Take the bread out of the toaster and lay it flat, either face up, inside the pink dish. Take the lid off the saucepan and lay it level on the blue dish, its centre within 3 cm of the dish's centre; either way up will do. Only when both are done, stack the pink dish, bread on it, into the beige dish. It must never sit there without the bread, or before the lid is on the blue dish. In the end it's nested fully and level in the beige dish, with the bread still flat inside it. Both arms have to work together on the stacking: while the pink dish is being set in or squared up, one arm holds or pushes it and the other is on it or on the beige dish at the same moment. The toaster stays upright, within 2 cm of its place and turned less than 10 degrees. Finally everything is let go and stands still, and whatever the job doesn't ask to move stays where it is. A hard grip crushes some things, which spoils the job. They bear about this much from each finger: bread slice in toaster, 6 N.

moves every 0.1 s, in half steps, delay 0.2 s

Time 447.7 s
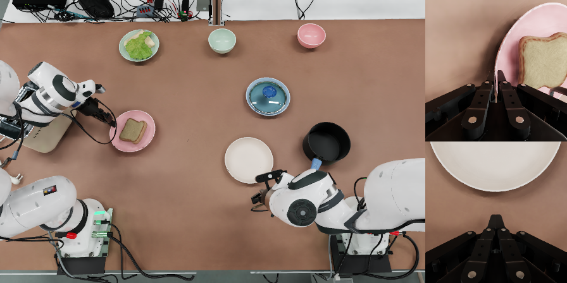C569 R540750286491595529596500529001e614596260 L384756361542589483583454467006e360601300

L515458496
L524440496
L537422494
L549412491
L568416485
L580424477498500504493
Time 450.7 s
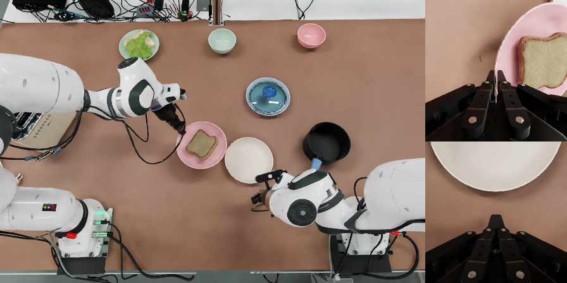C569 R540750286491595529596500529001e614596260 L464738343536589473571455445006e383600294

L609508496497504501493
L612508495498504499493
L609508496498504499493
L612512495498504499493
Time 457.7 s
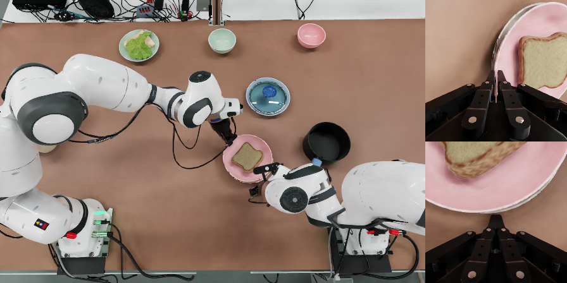C569 R540758294493596528597499526001e602600257 L510749337530591472566459437006e405619312

R474494516504494502499e489504499 L512512504
R475494514504494502499 L509508504
R475492514505492503499 L504506506
R475492514505492503499 L499500506500498500514
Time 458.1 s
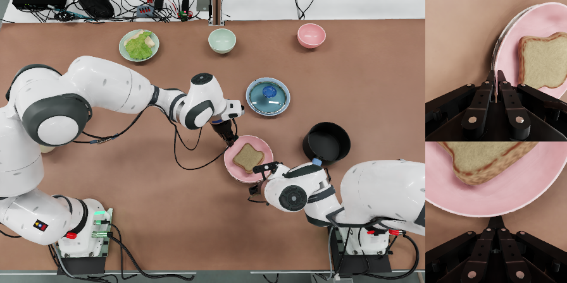C569 R540758295493596528597499526001e601600257 L511751336529592472567460437006e406620312

R478492514505492503499 L497498505500498500510
R485494513504494502499 L496496503500500500510
R491496509 L497496501
R496498507 L497494496
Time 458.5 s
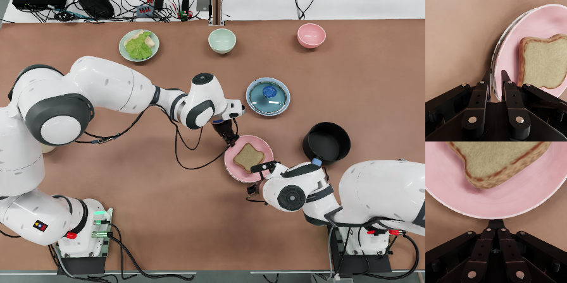C569 R537757296492595529596500528001e601600257 L512752337530592473567460438017e407621313

R499498506 L497490496
R502498501 L494482499
R504498496 L490472502
R507498481 L482456505
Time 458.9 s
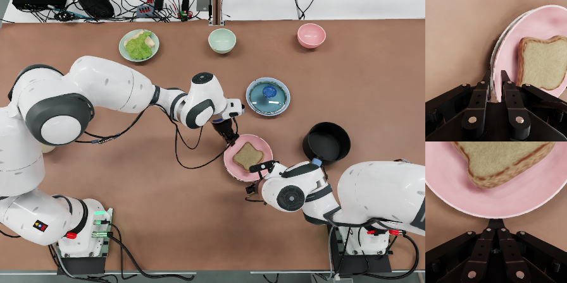C569 R536757297491595530596499530001e600601257 L512751338530592473567460438016e407621313

R511500465 L474442507
R515488452 L460420514497502501506
R519478443 L452402516497502501506
R526454439496506498514 L438388525497502501533
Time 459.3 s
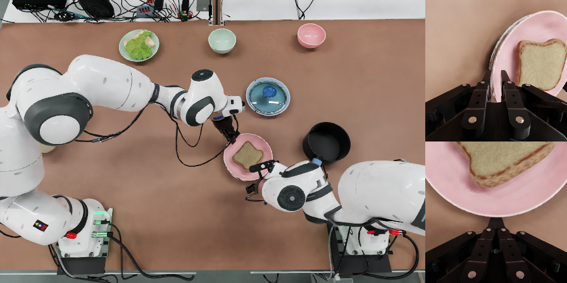C569 R536756297491595530595500531001e601600257 L512749340530592474567460438016e406620312

R530436435492506498500 L427380531497504501528
R531418433486508497536e678492816 L419382533496504498540
R526404430478508500524e690516824 L417386533496504498540
R514398436473508505540e680536777 L435414515496506496536
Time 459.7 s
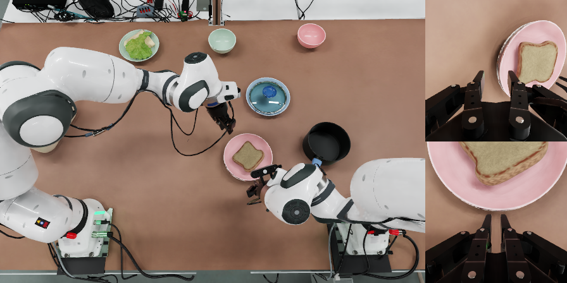C569 R537751295491592539595496532015e610598262 L506736348529592475569461438044e400614309

R503404448474506507540 L453442497496506496523
R506424461481504506538 L472464480496506496509
R513448464487500503528 L481478471495506497500
R517462466493498501515 L484480470495506497500
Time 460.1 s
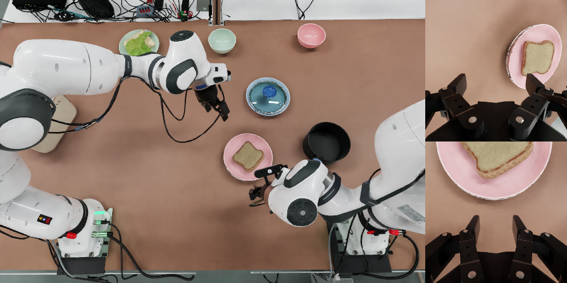C569 R538739291492594534596498528054e628598293 L497724356529592475569462438087e394609306

R520470468494498499500 L482480473495506497500
R521478470495498497500 L481478475496506496500
R523478471493498496512 L483478476496506496500
R523476471490500497512 L483478476496506496500
